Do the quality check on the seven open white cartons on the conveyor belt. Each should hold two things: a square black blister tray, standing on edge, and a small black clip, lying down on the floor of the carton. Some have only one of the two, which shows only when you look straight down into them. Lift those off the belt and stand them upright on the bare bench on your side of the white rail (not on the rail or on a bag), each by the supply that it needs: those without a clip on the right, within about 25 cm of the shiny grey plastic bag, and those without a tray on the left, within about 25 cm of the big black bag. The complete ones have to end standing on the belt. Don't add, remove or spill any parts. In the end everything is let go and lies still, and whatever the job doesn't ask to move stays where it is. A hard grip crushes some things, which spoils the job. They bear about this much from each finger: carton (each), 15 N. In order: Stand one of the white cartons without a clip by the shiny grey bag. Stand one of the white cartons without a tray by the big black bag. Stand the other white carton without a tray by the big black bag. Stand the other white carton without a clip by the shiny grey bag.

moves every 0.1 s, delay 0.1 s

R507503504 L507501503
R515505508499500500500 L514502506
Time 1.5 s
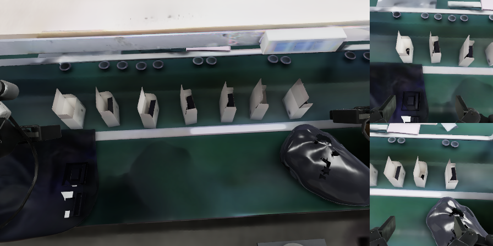C563 R594614313498587550600499507089e590569161 L414617305500587549600497505089e440569155

R531511516498501500500 L530505512499500501500
R546515524497501500500 L544507519498500501500
R555517529496501499500 L556509524
R559516532495501499500 L561509527497500500500
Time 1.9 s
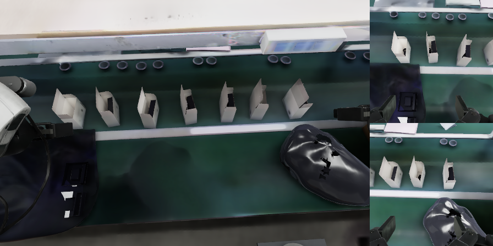C563 R601617316496587549600501506089e591565165 L421619307498588548600499505089e440566157

R553513530495501499500 L558508527497499499500
R548511528495501498500 L553505526497499499500
R538507523496500498500 L545503523
R531504518497500497500 L539502521498499499500
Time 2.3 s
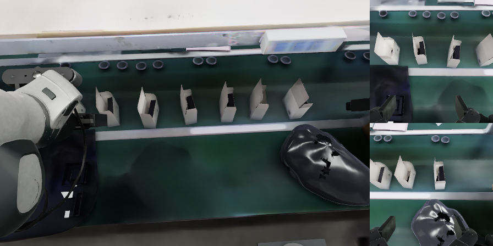C563 R613622324496589546600502504089e592556176 L436622314497589546600501504089e439560163

R521500513 L532501517
R514498509 L526499513
R509496506 L519498509
R508496505 L513497506
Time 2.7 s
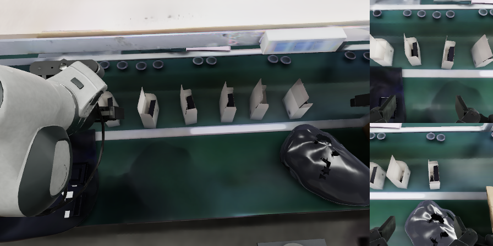C563 R618624327497590544600501504089e593552182 L443623318497590544600502504089e439555169

R507496504 L510496504
R507496504 L508496503
R506497504 L508496503
R503498503 L507497503
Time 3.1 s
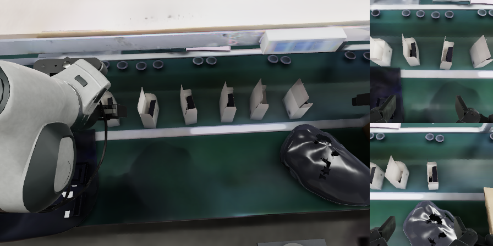C563 R619623327498590544600500504089e593551182 L445623319497590544600501505089e439554171

R501499502 L505498502
L502499501
hold
hold
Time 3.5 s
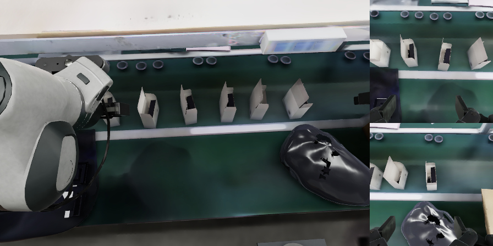C563 R620623328499590544600499504089e593551183 L446623320498589545600500505089e439554171

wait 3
R490500500 L490500500
R480500500 L482500500
R460500499 L464500500
R444500498 L449501499
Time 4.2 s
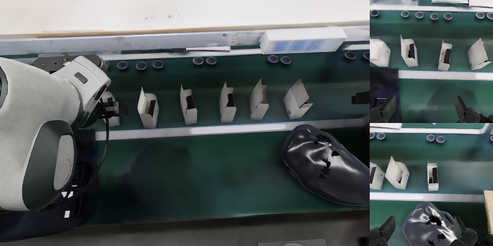C563 R618622328498590544600499506089e594551183 L445622320498589545600499506089e439554171

R429501495 L444502498
R423502493 L446502496500502503500
R421503491501502502500 L458502495500502503500
R421504490501502503500 L468502495500503503500
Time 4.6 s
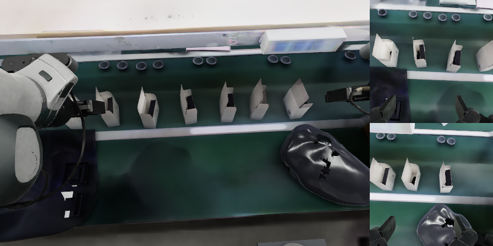C563 R598622329499590544600497507089e593552181 L431622320500590544600497507089e438554172

R423504490501503503500 L479502495500503503500
R424505490500503503500 L486503495500502504500
R425505491500503503500 L489503495500502504500
R426506492500503503500 L490503495500502504500
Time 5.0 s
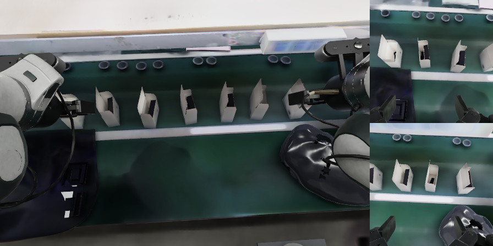C563 R575621327499589545600498507089e592553180 L427622320500589545600497506089e438553172

R432506493499503502500 L491503495500502503500
R438506496499503502500 L491503495500502503500
R447505498499503502500 L492502495
R454505500498504503500 L494501496
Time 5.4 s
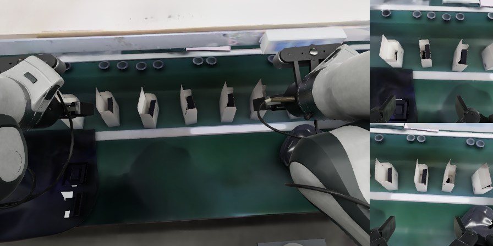C563 R554621325499589546600498508089e591552181 L426623320499590544600499505089e438554171

R464505501498504503500 L497499497
R471505501498503502500 L499499498
R481505501498503502500
R488506500498503502500
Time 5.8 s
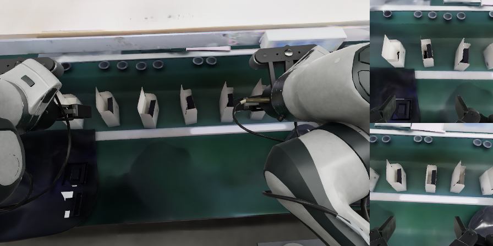C563 R544621324499589546600498507089e590551183 L425623319498589545600500505089e438554170

R493506499498503503500
R496505498498503503500
R496505498498503502500
R497505498498503502500
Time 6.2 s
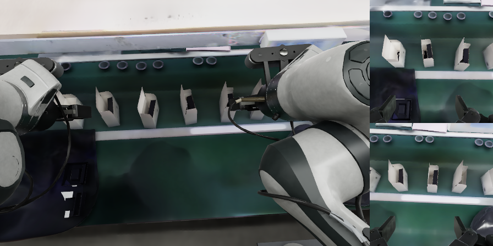C563 R543622325498589546600498507089e589550184 L425623318498589545600500505089e438555170

R498504498499503501500
R500503499
R502502500
R503501500
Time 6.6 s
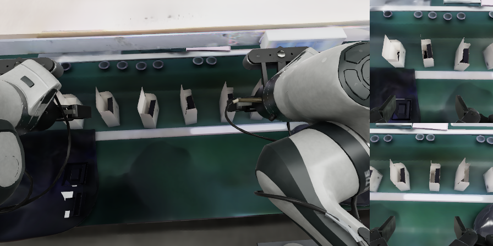C563 R541623324497589545600500505089e588550185 L425623318498589545600500505089e438555170

R503500500
R502500500
hold
hold
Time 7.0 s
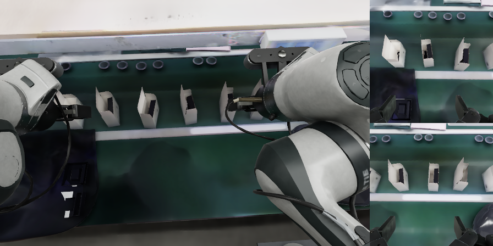C563 R542623324498589545600500504089e587550185 L425623318498589545600500505089e438555170

hold
R491500499
R481500499
R461499499
R444499500
R435500501
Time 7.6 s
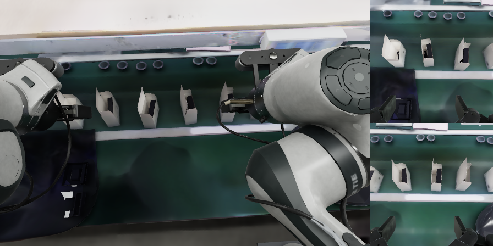C563 R536623323499589545600499504089e586549185 L425623318498590544600500505089e438554170

R433501503
R442501504
R451500506
R465500507
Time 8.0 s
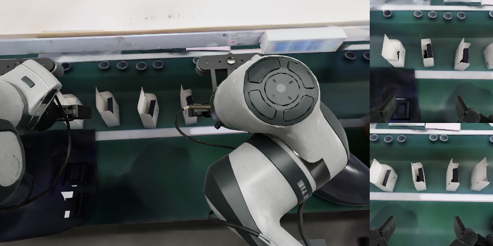C563 R517623321498589546600500505089e582547191 L425623318498590544600500505089e438554170

R475499506
R487499506
R495498505
R500497504
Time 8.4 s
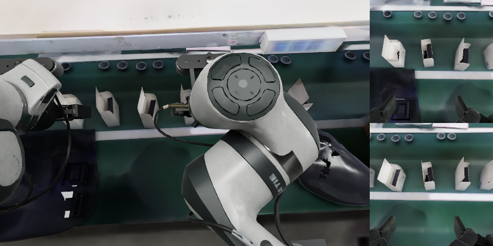C563 R508623322496590544600501505089e579545196 L425623319498589545600500505089e438554170

R502497503
R503497503
R503498502
R502499502
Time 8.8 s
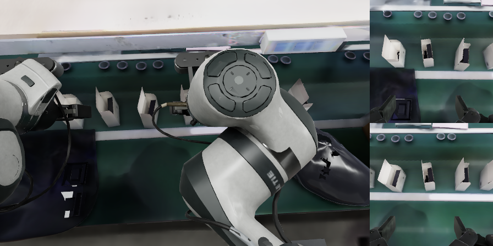C563 R508623322497590544600501505089e579545197 L425623319498590545600500505089e438554170

hold
hold
hold
hold
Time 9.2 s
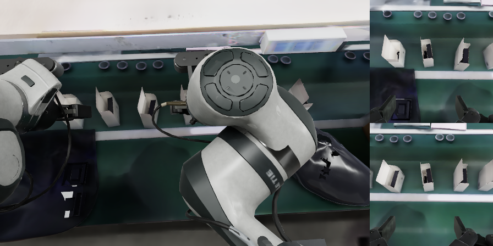C563 R508623323498589545600500504089e579544197 L425623319498590545600500504089e438554170

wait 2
R506505502
R511511505
R521522512502500500500
R530532517504500501500
R537541522506500501500
R542547523506500501500
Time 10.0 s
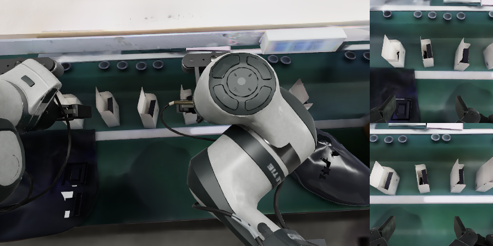C563 R513628327500589546600499502089e577544199 L425623319498590545600500504089e438554170

R545549524506500501500
R545549524507500501500
R544548524507500501500
R543549523507500501500
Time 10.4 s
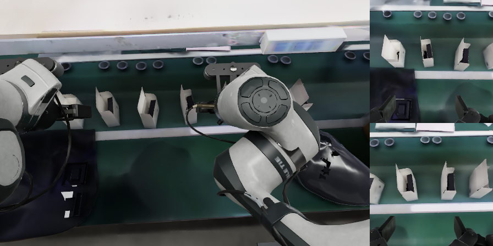C563 R526642335501586551600499501089e575543205 L425623319498590545600500504089e438554170

R536546521506500501500
R531543519505500502500
R523537517504500502500
R519534515504500502500
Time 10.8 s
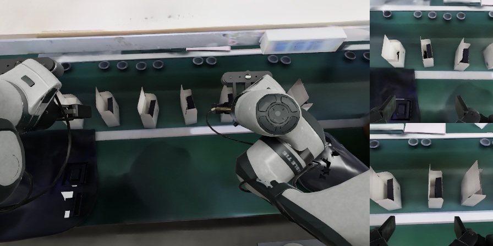C563 R539655343502583555600498499089e570542216 L425623319498590545600500504089e438554170

R512529513503499502500
R508524512503499502500
R504520513502499502500
R502518514502499502500
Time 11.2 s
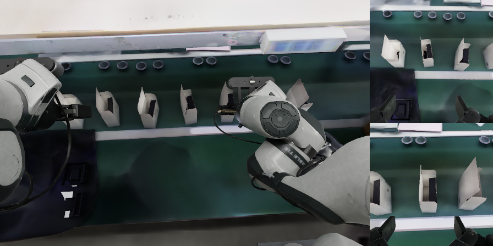C563 R543664348502582557600498499089e564543227 L425623319498590545600500505089e438554170

R501518514
R500518514
R500516511
R500512509
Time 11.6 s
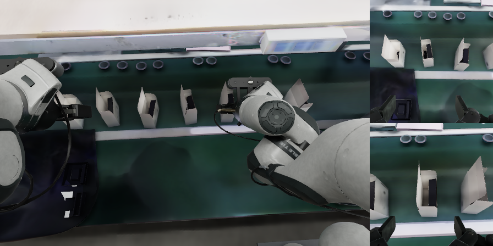C563 R544670352501582557600500499089e560545235 L425623319498590545600500505089e438554170

R501507505
R501504503
R501502501
R501502500
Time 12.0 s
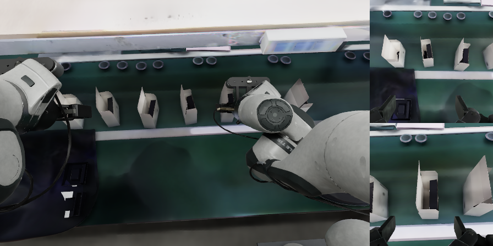C563 R543672354500583556600501500089e559546239 L425623319498590545600500505089e438554170

R502502500
R503501500
R504502499
R503502498
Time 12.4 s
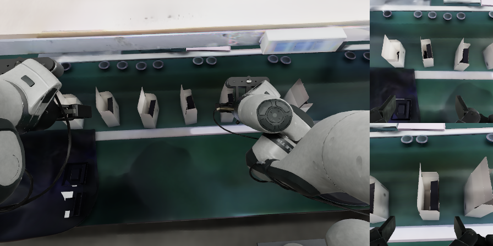C563 R543672355499582557600501500089e558546239 L425623319498590545600500505089e438554170

R502503497
R502502497
R501501498
hold
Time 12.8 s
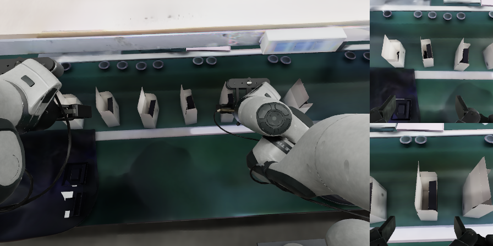C563 R544673354500581558600500500089e556547238 L425623319498590545600500505089e438554170

hold
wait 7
R499505504
R499511508
R500522517
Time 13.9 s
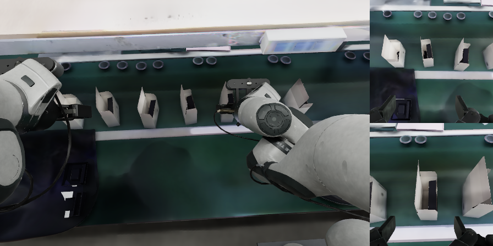C563 R544673354500582558600500500089e556547239 L425623319498590545600500505089e438554170

R502529525
R504525525
R504526526
R501526525
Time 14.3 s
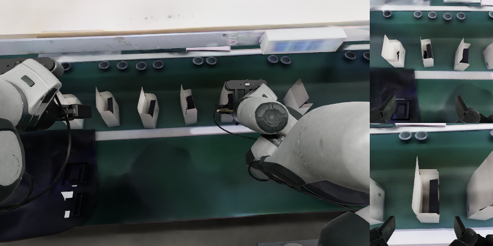C563 R544680358498582557600502501089e553550247 L425623319498590545600500505089e438554170

R499526525
R500521521
R500519520
R500517518
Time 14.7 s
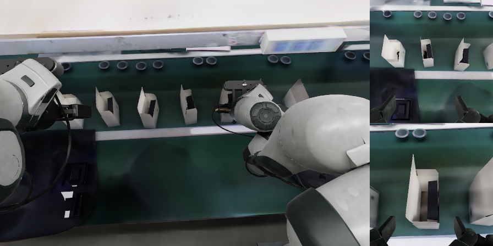C563 R544685362499582557600501500089e549554253 L425623319498590545600500505089e438554170

R499515518
R499514517
R499512516
R499512515
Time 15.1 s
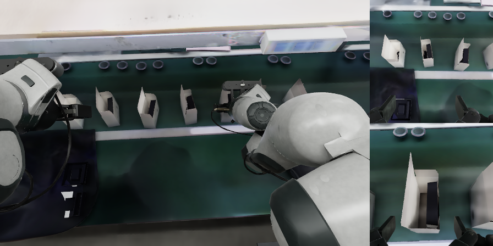C563 R544689364500582557600500500089e547557256 L425623319498590545600500505089e438554170

R499512515
R499512514
R499510512
R499508511
